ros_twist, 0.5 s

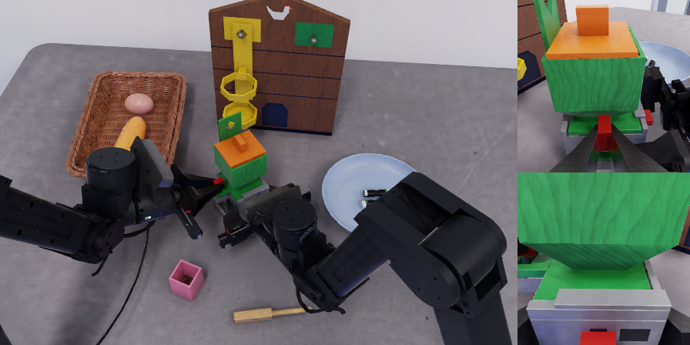R 391 53 54, 79 57 -21, 59 -81 -1, 60. L 365 96 105, 56 -78 -28, -81 -58 0, 9. Camera -131 -16 743, 64 5 -77, 9 -100 0

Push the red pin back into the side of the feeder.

right_twist: {linear: {x: 0.000, y: 0.000, z: 0.000}, angular: {x: 0.00, y: 0.00, z: 0.00}}
right_gripper: {position: 0.025}
left_twist: {linear: {x: 0.001, y: -0.001, z: -0.003}, angular: {x: 0.00, y: 0.00, z: 0.00}}
left_gripper: {position: 0.000}
